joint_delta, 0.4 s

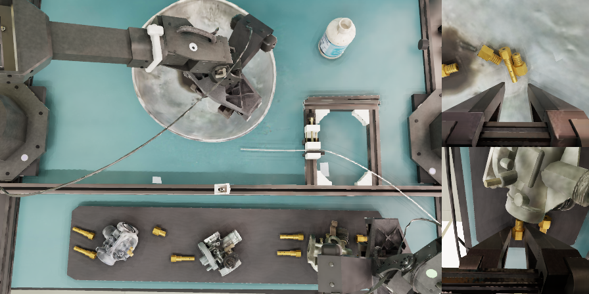R joints 48 3 34 0 53 48, -234 -260 41, 1 -1 -100, 100 0 1, 13. L joints 10 28 3 -4 56 -40, 70 12 28, -4 -5 -100, -61 -79 6, 26. Camera -164 11 793, 18 1 -98, 2 -100 0

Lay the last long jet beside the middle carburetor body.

R500512509500480495487 L500513501496486504501
